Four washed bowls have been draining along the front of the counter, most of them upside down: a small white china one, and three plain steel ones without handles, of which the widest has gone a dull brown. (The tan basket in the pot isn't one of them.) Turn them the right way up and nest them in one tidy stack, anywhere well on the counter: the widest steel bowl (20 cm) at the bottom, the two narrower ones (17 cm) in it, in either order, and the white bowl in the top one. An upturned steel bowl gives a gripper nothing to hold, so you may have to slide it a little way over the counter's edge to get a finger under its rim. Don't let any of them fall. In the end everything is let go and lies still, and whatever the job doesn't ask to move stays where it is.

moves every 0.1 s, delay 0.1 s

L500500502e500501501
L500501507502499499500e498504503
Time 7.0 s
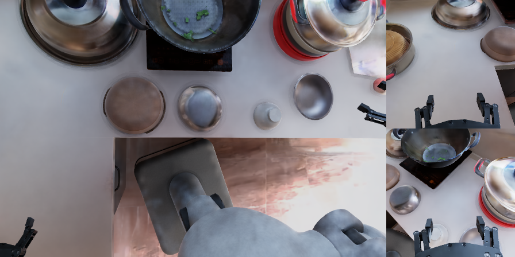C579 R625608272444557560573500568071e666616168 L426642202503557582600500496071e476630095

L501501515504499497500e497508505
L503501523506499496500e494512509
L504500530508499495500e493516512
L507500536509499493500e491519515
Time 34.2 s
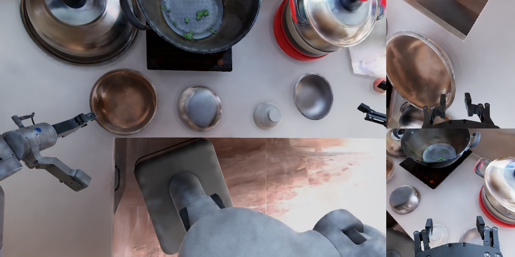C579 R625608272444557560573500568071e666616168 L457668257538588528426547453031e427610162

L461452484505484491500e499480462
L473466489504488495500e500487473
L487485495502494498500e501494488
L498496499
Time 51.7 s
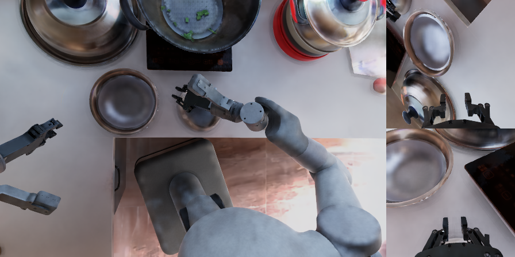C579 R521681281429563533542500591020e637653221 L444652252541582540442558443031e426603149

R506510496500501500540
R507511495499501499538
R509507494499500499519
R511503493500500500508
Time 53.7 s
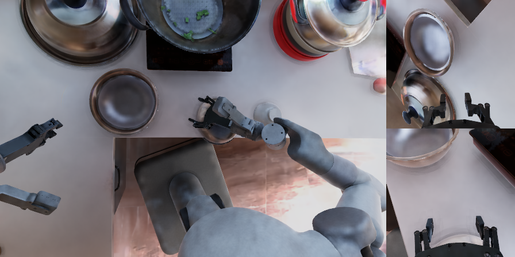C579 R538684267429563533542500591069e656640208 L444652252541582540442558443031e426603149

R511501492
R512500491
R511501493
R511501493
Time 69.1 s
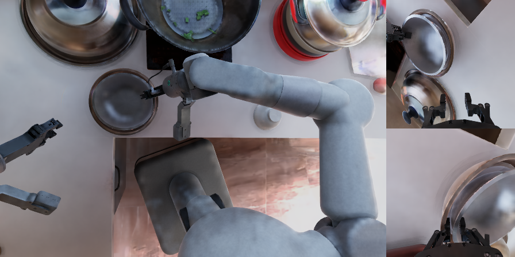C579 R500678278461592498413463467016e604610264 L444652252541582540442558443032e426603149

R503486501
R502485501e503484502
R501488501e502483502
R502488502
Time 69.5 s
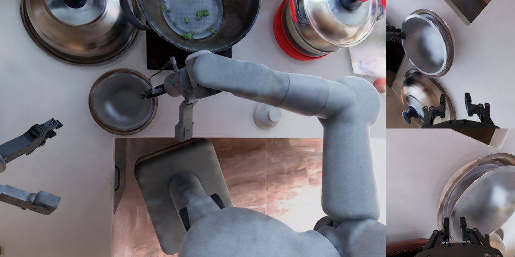C579 R500672277461592497414462467017e604606264 L444652252541582540442558443032e426603149

R502487501
R502488502
R501488502
R501486501e501484501
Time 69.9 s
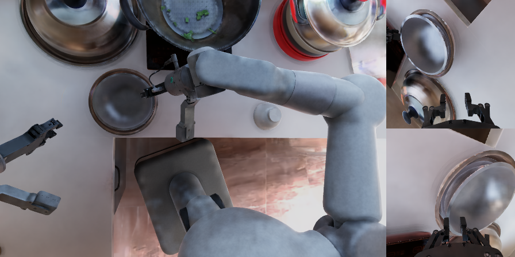C579 R500668278461592498413463467018e604602265 L444652252541582540442558443032e426603149

R501487501e501482501
R502494503
R502500501
R502501500
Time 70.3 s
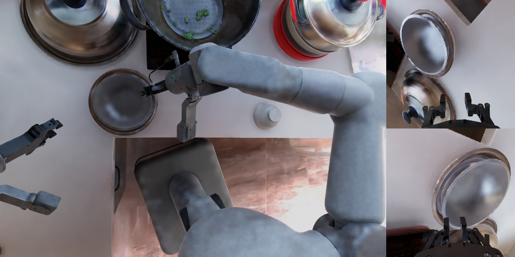C579 R500664278461592498414462466018e605598265 L444652252541582540442558443032e426603149

hold
R502501501
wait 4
R502501500499501501500e503502500
R506502500496504502500e510508499
R514505500491508504500e521516497
R522507501487513505500e532522494
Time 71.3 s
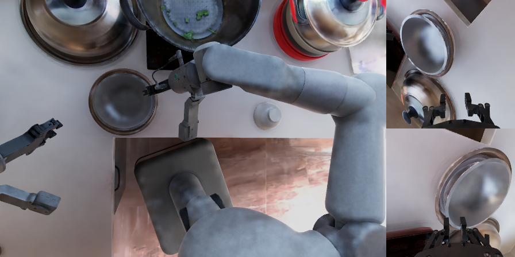C579 R502664278459591496413460471018e608600264 L444652252541582540442558443032e426603149

R532509503485518506500e542527490
R542510505483521506500e550529483
R553513507482524505500e557528476
R563514509482527504500e561524468
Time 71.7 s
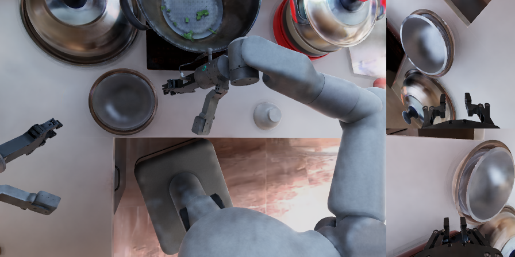C579 R516667280449585488414449505018e625609259 L444652252541582540442558443032e426603149

R573514508483528502500e563516460
R583514506484529498500e562506454
R588512502486528495500e558494450
R590509497489527492500e553481448
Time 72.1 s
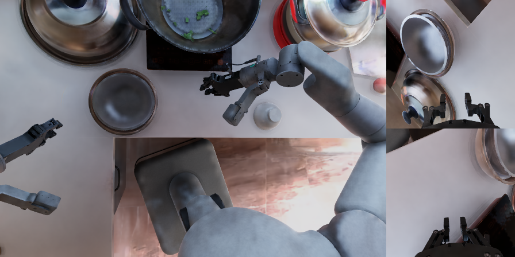C579 R546672282444582491426455549018e649614243 L444652252541582540442558443032e426603149

R589505490491525489500e545469449
R584500484492521486500e535459453
R577497480493517484500e525452460
R566493478495514483500e515449467
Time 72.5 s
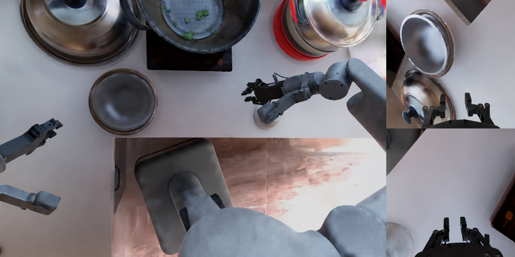C579 R581673278455589497441474577018e666601224 L444652252541582540442558443032e426603149

R555489478496511483500e507449473
R544491475495507483500e499449483
R535494476495505484500e494455489
R526494480497503487500e493464493
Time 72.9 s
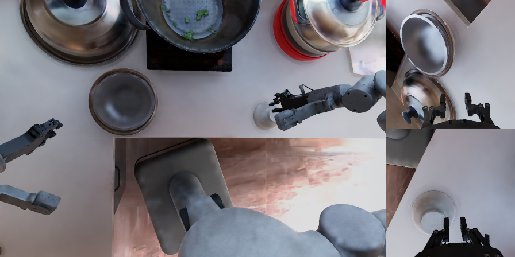C579 R601668269476597496450491586018e668582214 L444652252541582540442558443032e426603149

R518495485498501490500e493473496
R510497491499501494500e495484499
R504499496e498494501
R500500499
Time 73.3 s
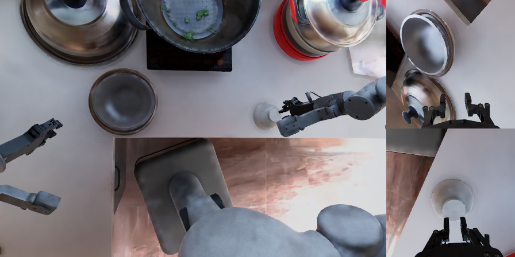C579 R608667264487599494451499587018e666572212 L444652252541582540442558443032e426603149

hold
hold
hold
R499506500499499500540
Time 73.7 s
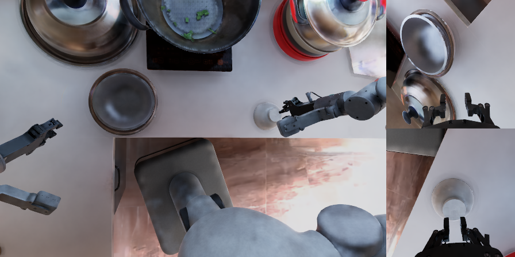C579 R608666264488599494452499588018e666572212 L444652252541582540442558443032e426603149

R499510500499499500540
R500508500500500500540
R500507501500501500522
R500508500500500500510
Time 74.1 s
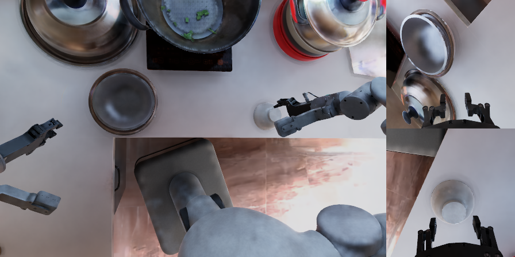C579 R608669264488599493451500587063e666574213 L444652252541582540442558443032e426603149

R500508500e499500504
R500508500
R501508500
R500507501
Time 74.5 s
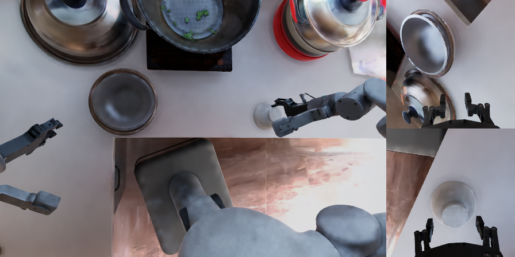C579 R607672263488599493451500587069e666574214 L444652252541582540442558443032e426603149

R500506500
R500505500
R500505500
R500505500
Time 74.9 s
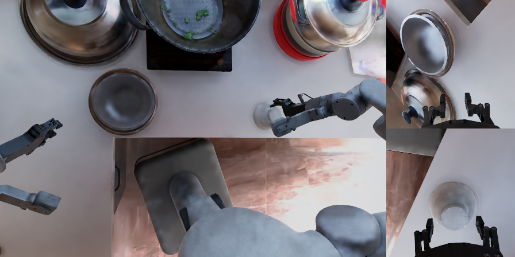C579 R607674264488599493450500587069e666576215 L444652252541582540442558443032e426603149

R500505500
R500505501
R500504501
R501503500e498496503
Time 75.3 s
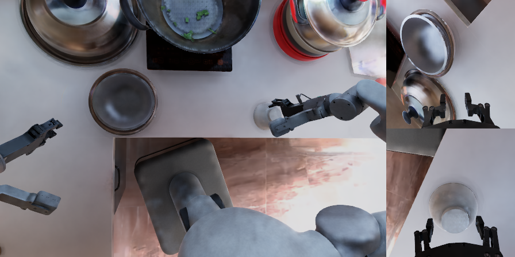C579 R607676263488599493451500587069e666577216 L444652252541582540442558443032e426603149

R501503501e497495503
R502503500
R500503501
R500503501
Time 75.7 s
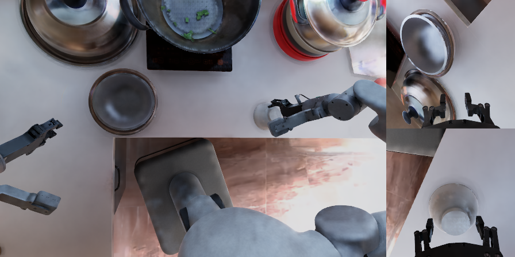C579 R607677264488599493451500587069e666576216 L444652252541582540442558443032e426603149

R500503501
R500503501
R500504501
R500504501
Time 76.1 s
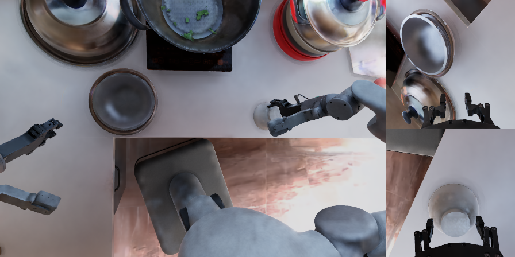C579 R607678263488599493451500587069e666577217 L444652252541582540442558443032e426603149

R500502501
hold
hold
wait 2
R500500500500500500460
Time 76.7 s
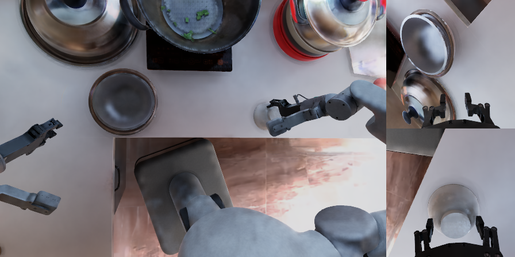C579 R607679264488599493451500587069e666578217 L444652252541582540442558443032e426603149

R500500500500500500460
R500500500500500500460
R500500500500500500460
R500500500500500500460
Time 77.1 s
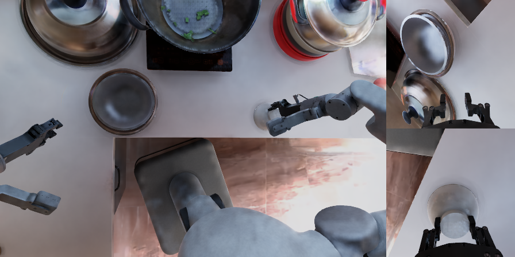C579 R607679264488599493451500587045e666578217 L444652252541582540442558443032e426603149

R500500500500500500460
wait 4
R500490500e499494497
R500470500e497481491
R501464501e496476488
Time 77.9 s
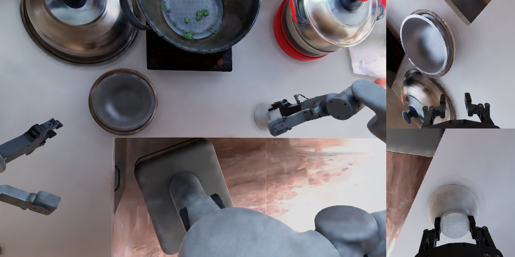C579 R607676263487599492451501587045e666576216 L444652252541582540442558443032e426603149

R501479503e497486493
R500494501
hold
hold
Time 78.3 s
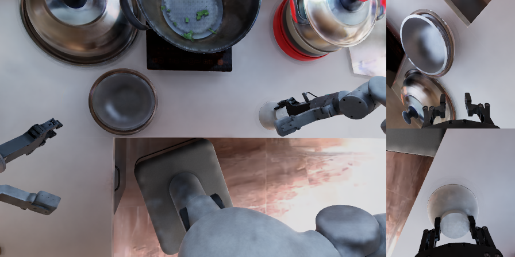C579 R607669264488599493451500587045e665571214 L444652252541582540442558443032e426603149

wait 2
R496499498499500502490e501501499
R484498492497500510490e503504497
R467496486494500520490e506509494
R452489485492500529490e507515493
R440477487492501536490e508519493
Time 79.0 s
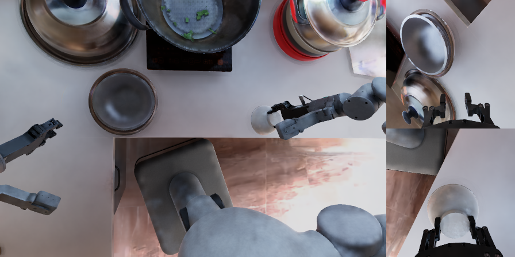C579 R597667259468594487451495587045e667574212 L444652252541582540442558443032e426603149

R434462492493503542490e508522493
R434446499494505545490e507523495
R443434509496507546490e506523497
R455428516497509545490e504522500
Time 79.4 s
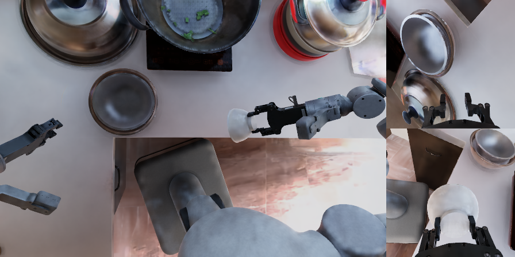C579 R570649257419556482464477590045e669582210 L444652252541582540442558443032e426603149

R470429521498509541490e503520502
R483437522499509534490e501516504
R493452520499508525490e500512504
R498472513499504515490e500507503
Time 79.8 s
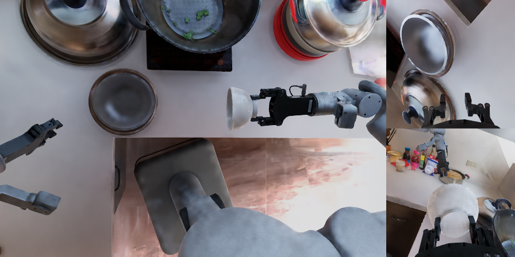C579 R559622265400505494493466594045e670589210 L444652252541582540442558443032e426603149

R500489506500501506490e500504503
R500498501
hold
hold
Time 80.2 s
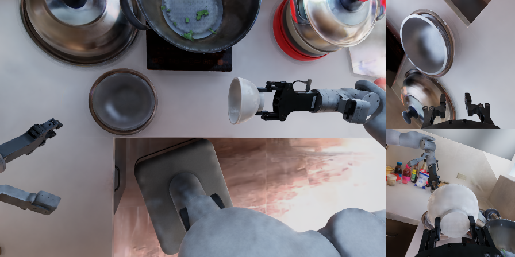C579 R559617267400496496498466594045e670590211 L444652252541582540442558443032e426603149

hold
L511501503500502497500e500501504
L541502509501506488500e499505513
L581501515501511476500e499510524
L613498514499514466500e500514534
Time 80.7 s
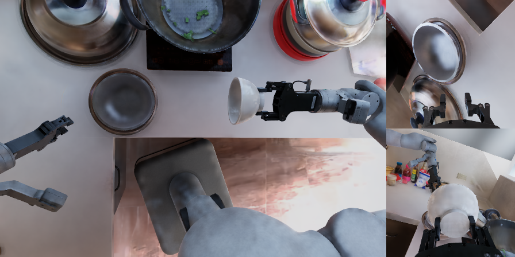C579 R559617267400496496498466594045e670590211 L456652255553575539447565447032e426604153

L630488508496515459500e503517542
L631477501492513454500e507520546
L621469496488511453500e511522546
L605466494484508456500e514522545
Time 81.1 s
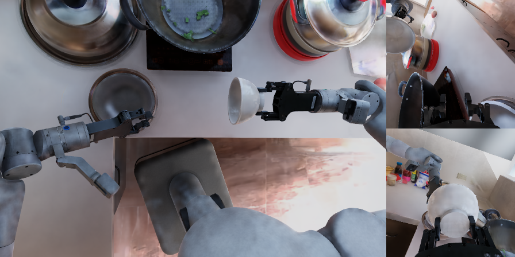C579 R559617267400496496498466594045e670590211 L506643258593530523485584448032e428611168

L585468495482505461500e516520540
L565475497482503469500e516517533
L546484499485502477500e514514525
L526492499490501487500e510509515
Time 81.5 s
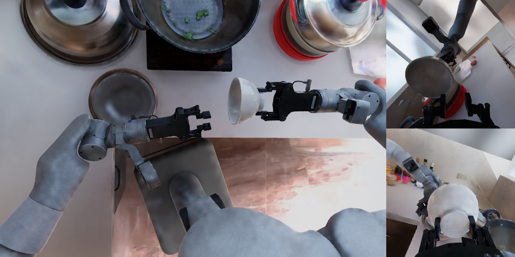C579 R559617267400496496498466594045e670590211 L538629257597484516523567429032e433618183

L511499498496501495500e504504506
L503500499
hold
hold
